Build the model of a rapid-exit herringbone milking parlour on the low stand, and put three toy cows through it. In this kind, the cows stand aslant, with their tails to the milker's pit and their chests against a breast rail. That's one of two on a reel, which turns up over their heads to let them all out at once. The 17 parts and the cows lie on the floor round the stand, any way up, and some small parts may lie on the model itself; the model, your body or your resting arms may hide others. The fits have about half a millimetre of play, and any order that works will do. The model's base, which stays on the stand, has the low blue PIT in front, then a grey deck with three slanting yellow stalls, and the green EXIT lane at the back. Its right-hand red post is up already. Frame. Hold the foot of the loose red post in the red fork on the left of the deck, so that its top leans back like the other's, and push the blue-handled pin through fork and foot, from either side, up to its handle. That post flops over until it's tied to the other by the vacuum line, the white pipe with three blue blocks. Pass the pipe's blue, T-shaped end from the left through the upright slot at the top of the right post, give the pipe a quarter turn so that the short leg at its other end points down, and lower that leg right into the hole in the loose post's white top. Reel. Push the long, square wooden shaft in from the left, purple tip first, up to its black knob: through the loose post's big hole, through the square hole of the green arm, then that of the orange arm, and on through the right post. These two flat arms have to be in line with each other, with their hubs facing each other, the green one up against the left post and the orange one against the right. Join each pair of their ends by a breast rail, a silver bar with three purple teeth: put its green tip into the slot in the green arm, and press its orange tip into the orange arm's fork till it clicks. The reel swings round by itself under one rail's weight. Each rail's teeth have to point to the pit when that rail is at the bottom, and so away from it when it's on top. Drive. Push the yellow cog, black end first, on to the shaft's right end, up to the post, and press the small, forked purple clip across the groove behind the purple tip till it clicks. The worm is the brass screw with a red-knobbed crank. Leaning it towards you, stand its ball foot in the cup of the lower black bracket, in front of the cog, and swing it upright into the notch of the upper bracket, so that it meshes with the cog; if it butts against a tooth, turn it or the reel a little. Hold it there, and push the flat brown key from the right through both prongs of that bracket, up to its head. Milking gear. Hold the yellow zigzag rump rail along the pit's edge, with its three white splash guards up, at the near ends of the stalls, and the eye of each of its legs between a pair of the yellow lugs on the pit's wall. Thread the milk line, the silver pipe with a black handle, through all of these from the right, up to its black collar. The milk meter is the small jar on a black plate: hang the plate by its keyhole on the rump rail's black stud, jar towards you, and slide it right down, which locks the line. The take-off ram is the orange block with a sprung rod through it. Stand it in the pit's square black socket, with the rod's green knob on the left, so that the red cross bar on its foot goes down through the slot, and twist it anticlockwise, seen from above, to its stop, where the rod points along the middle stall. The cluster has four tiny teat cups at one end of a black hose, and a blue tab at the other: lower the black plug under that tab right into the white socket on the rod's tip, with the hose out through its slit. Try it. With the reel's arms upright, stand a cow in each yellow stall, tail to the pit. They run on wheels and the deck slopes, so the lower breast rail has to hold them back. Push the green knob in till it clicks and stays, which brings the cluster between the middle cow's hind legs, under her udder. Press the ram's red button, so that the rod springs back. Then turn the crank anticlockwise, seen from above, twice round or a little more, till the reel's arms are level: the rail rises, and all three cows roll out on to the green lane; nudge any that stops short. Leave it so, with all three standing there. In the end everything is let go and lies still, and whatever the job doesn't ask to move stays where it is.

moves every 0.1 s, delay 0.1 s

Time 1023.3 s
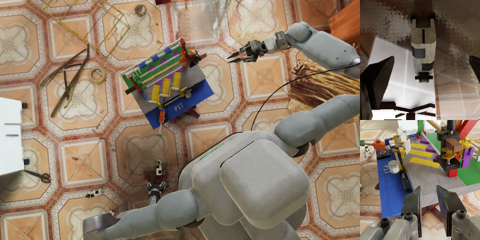C587 R552767334410536476476504597018e665691292 L464861188500587550400500501078e422715160

L499502496
L498501498
L498500498
L498500498
